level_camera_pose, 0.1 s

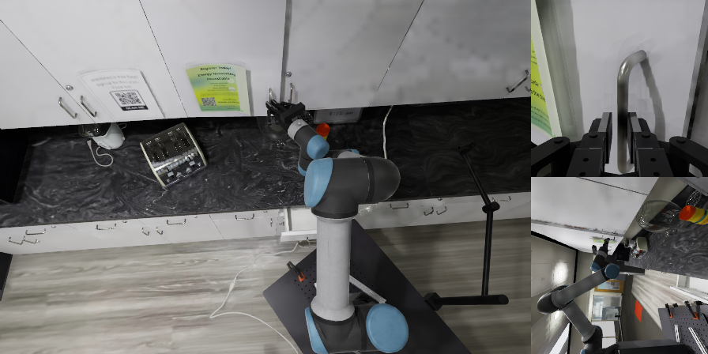R 23 964 720, -56 21 80, 82 0 57, 13. Camera 1552, 0 92 40, 100 0 0
R506741430444521580582500557013

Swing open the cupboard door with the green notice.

R503741417446522581583501556013
